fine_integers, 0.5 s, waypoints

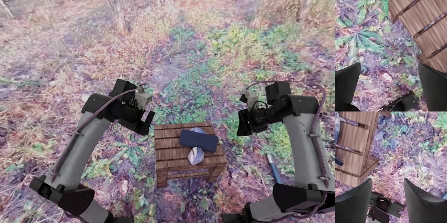R 289 -295 300, 42 33 -84, 35 -92 -18, 47. L 317 154 318, 45 -30 -84, -54 -84 1, 87. Camera -67 30 823, 69 0 -73, -3 -100 -2
28939,-29479,30002,-27514,-4418,-7105,4695,31734,15442,31841,27447,-7969,8049,8664

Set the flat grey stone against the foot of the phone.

done
